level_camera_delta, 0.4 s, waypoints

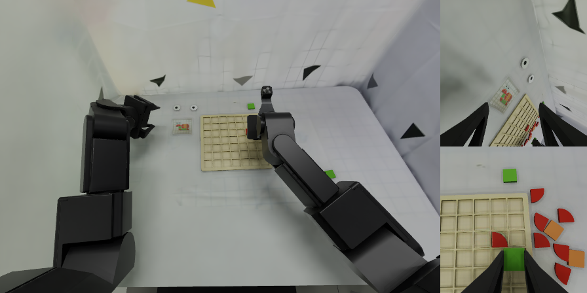R 121 500 353, -1 84 55, 100 0 2, 23. L -207 475 381, 36 71 60, 36 -70 62, 59. Base. Camera 555, 0 87 50, 100 0 0

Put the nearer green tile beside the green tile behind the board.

R451503604502496500489 L500500500500500500501 B500500500
